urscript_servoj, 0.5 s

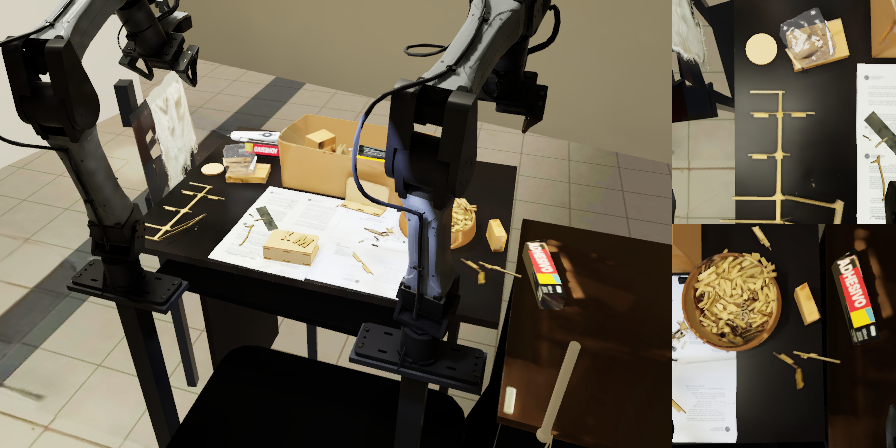R joints -14 77 97 -84 -6 -12, 270 -322 316, 45 1 -89, 0 -100 -1, 93. L joints 7 77 95 -80 2 7, 286 305 312, 48 2 -88, 0 -100 -2, 95. Camera -636 -347 712, 78 26 -57, 32 -95 0
servoj([-0.2377, 1.3374, 1.6995, -1.4745, -0.1099, -0.2070]) # right
rq_move(13) # right
servoj([0.1223, 1.3368, 1.6655, -1.3988, 0.0353, 0.1197]) # left
rq_move(8) # left

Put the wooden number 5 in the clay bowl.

rq_move(10) # right
servoj([0.2196, 1.3436, 1.7131, -1.4831, 0.0897, 0.1870]) # left
